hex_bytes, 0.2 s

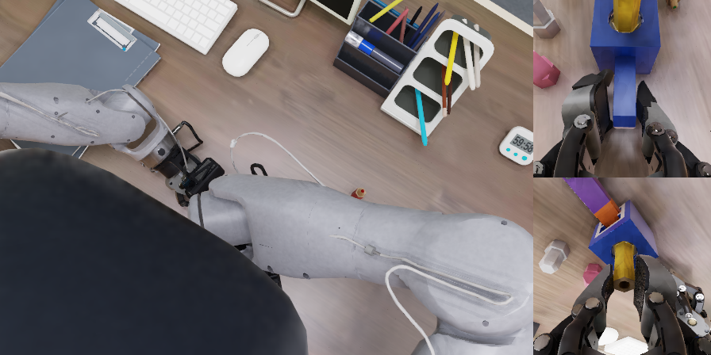R -43 875 64, 1 100 0, -98 1 -20, 19. L -90 939 110, 66 47 -58, -66 0 -75, 19. Camera 967, 0 98 18, 100 0 0

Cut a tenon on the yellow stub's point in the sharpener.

80180B83E7F9805CBFFFF800800800800800800FF4
